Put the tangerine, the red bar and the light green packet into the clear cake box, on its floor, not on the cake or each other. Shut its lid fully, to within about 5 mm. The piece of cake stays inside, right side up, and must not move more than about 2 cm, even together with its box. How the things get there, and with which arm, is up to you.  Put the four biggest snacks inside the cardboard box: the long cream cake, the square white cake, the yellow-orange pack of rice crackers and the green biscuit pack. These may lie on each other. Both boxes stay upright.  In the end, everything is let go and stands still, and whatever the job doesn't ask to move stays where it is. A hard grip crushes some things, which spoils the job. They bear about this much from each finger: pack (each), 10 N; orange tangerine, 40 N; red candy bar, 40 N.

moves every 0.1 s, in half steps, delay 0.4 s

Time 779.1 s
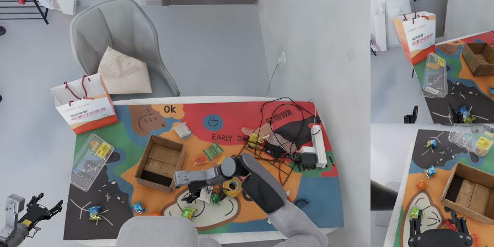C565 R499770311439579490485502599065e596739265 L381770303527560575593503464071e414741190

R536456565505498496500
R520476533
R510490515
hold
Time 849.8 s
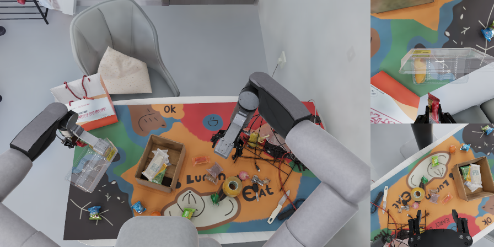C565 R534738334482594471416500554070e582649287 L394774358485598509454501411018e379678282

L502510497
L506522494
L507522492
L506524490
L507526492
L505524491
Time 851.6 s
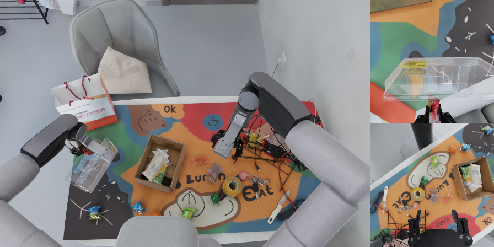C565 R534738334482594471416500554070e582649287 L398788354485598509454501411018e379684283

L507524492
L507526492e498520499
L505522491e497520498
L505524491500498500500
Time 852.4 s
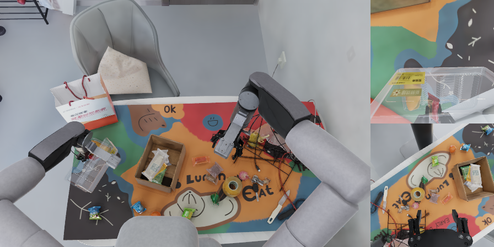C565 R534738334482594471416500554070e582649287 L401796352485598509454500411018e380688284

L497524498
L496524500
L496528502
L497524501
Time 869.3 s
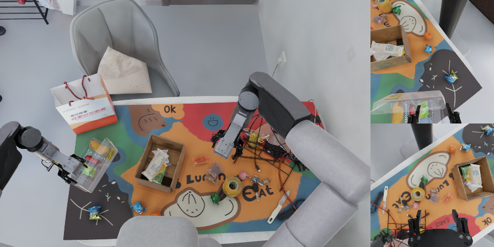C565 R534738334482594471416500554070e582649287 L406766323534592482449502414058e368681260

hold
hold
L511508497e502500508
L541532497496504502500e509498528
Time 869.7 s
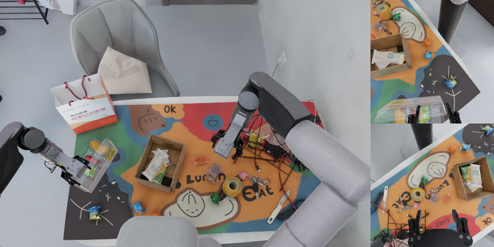C565 R534738334482594471416500554070e582649287 L410762321534592482448503415058e368677259

L583566486494508503500e519502558
L624598467491514504500e530512583
L655618438488520500500e541528596
L677624409489522496500e549548601
L679614385490522489500e553564592
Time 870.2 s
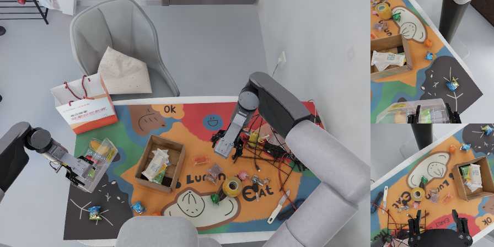C565 R534738334482594471416500554070e582649287 L416766321533592481448502415058e369678263

L669590375490522485500e552572577
L639560387490518485500e544566556
L588532422493510489500e530546532
L537514464497504494500e512520512
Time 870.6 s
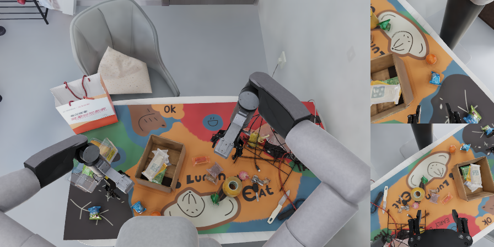C565 R534738334482594471416500554070e582649287 L447788310532591474439499421058e377683280

L508504491
hold
hold
hold
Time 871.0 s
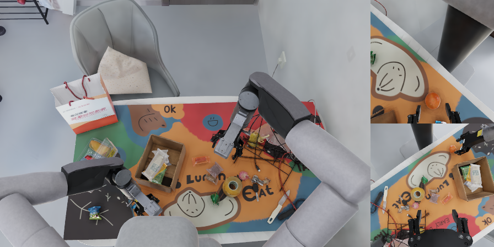C565 R534738334482594471416500554070e582649287 L470799293537587466432501427058e384694290

hold
L502512497
L506524494
L503522495501502503500
L503522495
L505526496e504526500
L503522495e499526497
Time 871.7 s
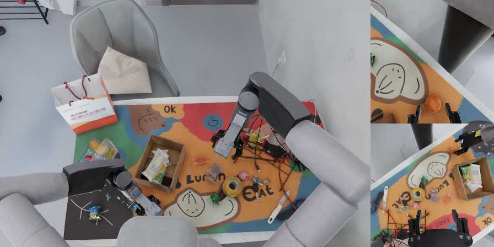C565 R534738334482594471416500554070e582649287 L471800292537587467431502427058e385695290

L505520496498498499494
L504524498500498500494
L504520498500498500491
L502510497499500502488
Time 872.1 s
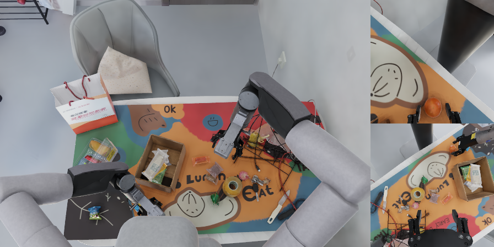C565 R534738334482594471416500554070e582649287 L472805291536587466430501428058e386698292

L499504502499500502488
L499502502500500500488
L499502502500500500488
L499502502500500500488
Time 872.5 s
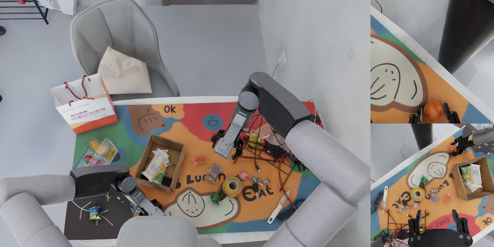C565 R534738334482594471416500554070e582649287 L473808290537587466431501428049e387701292

L499500502500500500489
L499500502500500500490
L500500500500500500494
L500500500500500500494
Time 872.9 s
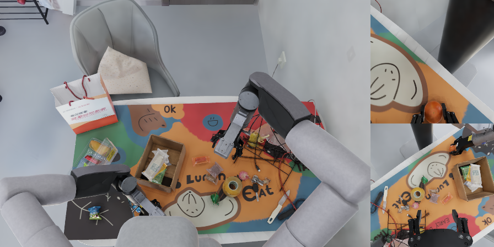C565 R534738334482594471416500554070e582649287 L473808290536587466431501428038e387701292

L496466500502498501494
L491432499501498503504
L467410513505486508500
L442408524508476514500
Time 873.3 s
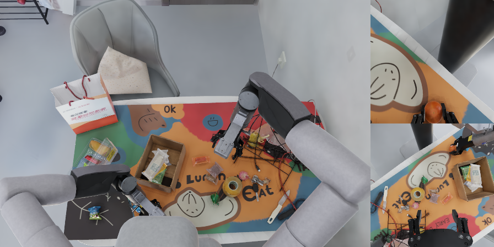C565 R534738334482594471416500554070e582649287 L473808290537587466431501428037e387700291

L432408536509472517500
L433410546509472517500
L435410555510470515500
L437410556510470515500
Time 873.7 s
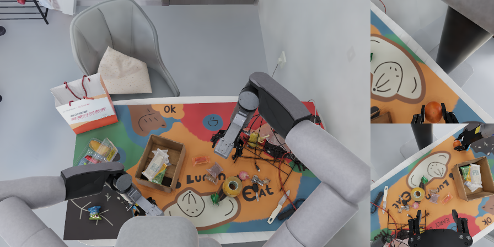C565 R534738334482594471416500554070e582649287 L465794291533590471438498422037e380693284

L438410554510472515500
L438412554511472516500
L449426544509478512500
L460440537507482511500
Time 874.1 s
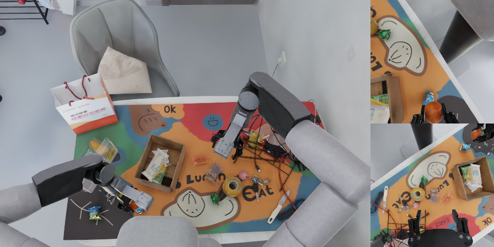C565 R534738334482594471416500554070e582649287 L453779299527594480453495412037e372685272

L478468522506490506500e499480490
L494486510e502484497
L499498502
hold
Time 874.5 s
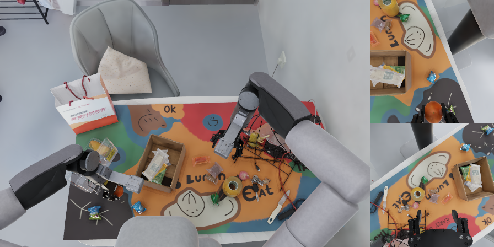C565 R534738334482594471416500554070e582649287 L441764307519597488470495405037e369681263

hold
hold
hold
L484502516502496501500e500502500
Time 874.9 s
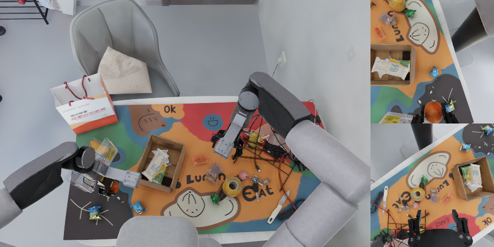C565 R534738334482594471416500554070e582649287 L439761310518598491473496404037e368679261

L436512557506486506500e496510491
L366528597509472512500e489520479
L308542600508462518500e488528470
L280548574505458524500e488528465
L294544538501464522500e489524468
L357530511498476515500e493516477
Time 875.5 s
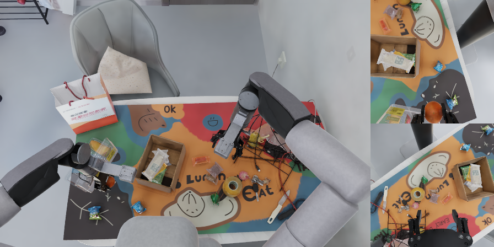C565 R534738334482594471416500554070e582649287 L430763317516599495478499402037e368680260

L437514497499488506500e497508489
L486504496
hold
hold
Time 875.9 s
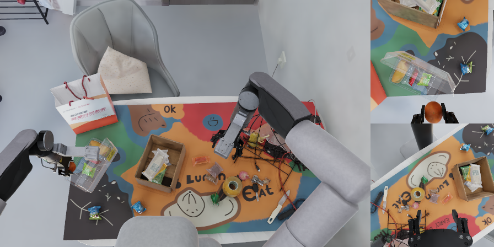C565 R534738334482594471416500554070e582649287 L392770331501600502501501400037e366684255

hold
hold
L500512500
L500524500
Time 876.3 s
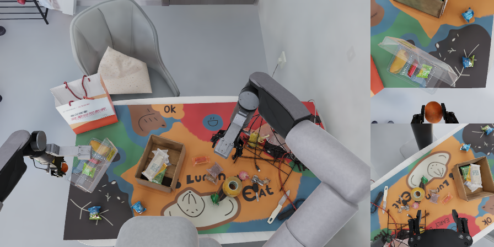C565 R534738334482594471416500554070e582649287 L387771330500600501505501400037e365685254

L500524496
L499524497
L498528499
L498522496
L500522496
L501528498
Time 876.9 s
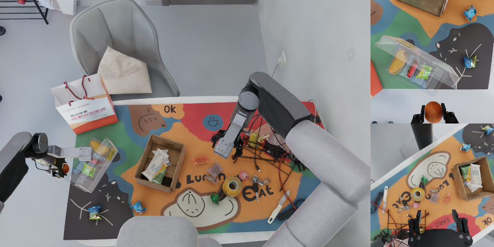C565 R534738334482594471416500554070e582649287 L387775331500600502505502400037e366685254

L499524497
L498524496
L498526499
L500522496
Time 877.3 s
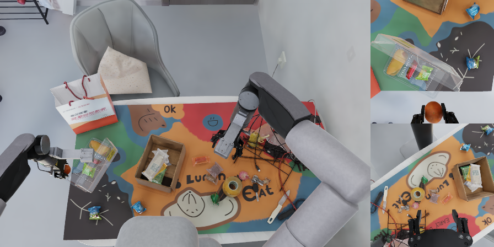C565 R534738334482594471416500554070e582649287 L387779331500600502505502400037e366686255

L499524497
L498528499
L498522496
L500522496
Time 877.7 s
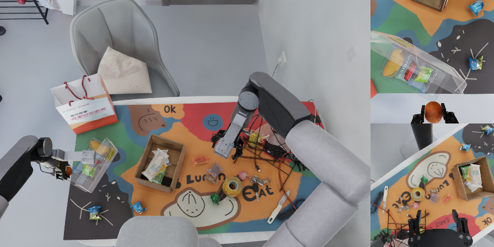C565 R534738334482594471416500554070e582649287 L387784331500600502505502400037e366686257

L501528498
L499524497e500514507
L498524496e501516505
L499528497
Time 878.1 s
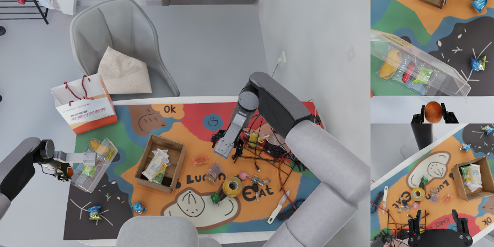C565 R534738334482594471416500554070e582649287 L387788331500600502505502400037e366687259

L498524496
L501522498
L498526499
L499522497
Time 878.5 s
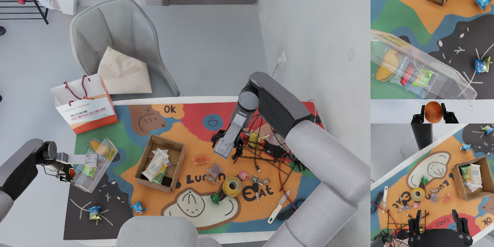C565 R534738334482594471416500554070e582649287 L386793330500600502505502400037e367689260

L500524496
L501528498
L498524496
L498524496
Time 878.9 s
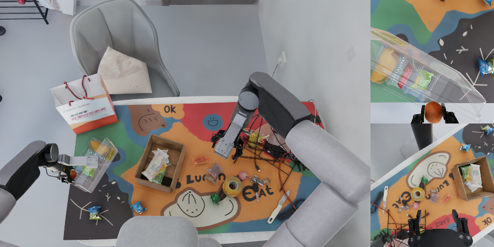C565 R534738334482594471416500554070e582649287 L387797331500600502505502400037e367689262

L499528497
L500522496
L499512497497500501514
L500504500498500499511
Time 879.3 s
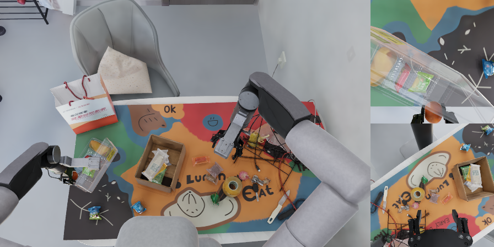C565 R534738334482594471416500554070e582649287 L387801331500600502505502400037e368690264

L501502498498500499507e499510497
Le499510495
L498502496
L497502498
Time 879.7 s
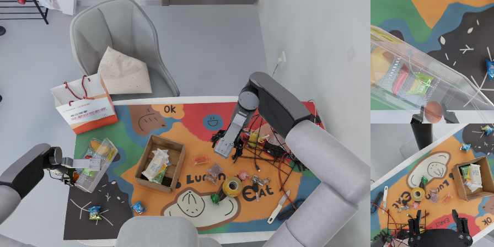C565 R534738334482594471416500554070e582649287 L387804330500600501505501400043e368691265

L497468501
L499436502
L507406511
L511394513
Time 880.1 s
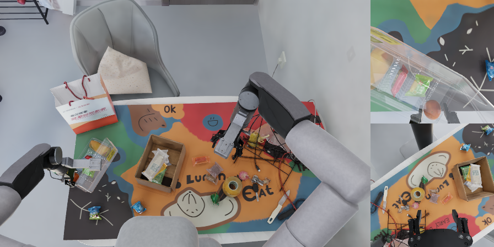C565 R534738334482594471416500554070e582649287 L387805330500600501504501400047e368692264

L525392517504500500494
L538396518504500500494
L565412515503502499488
L581426516503502499488
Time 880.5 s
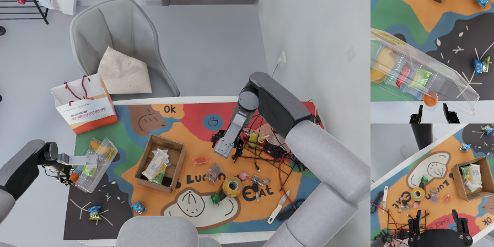C565 R534738334482594471416500554070e582649287 L387792329500600499505499400047e367689260

L593436511503502499488e515460534
L592438510503502499488e519452539
L571448509502504504488
L558458509502504501488
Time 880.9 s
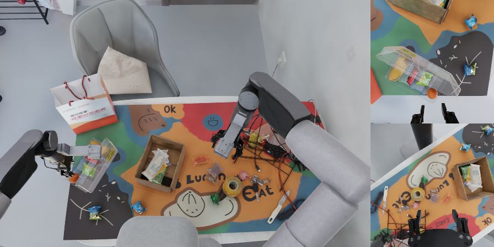C565 R534738334482594471416500554070e582649287 L398772332500600500506500400034e367685260

L533478503500502500488
L512492503502502501490e506486506
L504498500500502500492e503490502
L502498501500502500494
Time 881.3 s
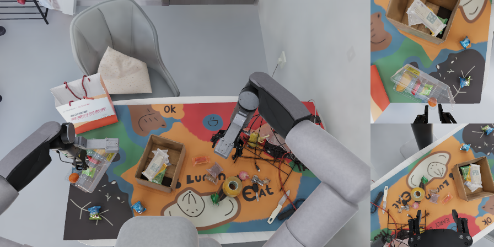C565 R534738334482594471416500554070e582649287 L413762333500600500506500400018e370678265

L503498502500502500495
hold
hold
hold
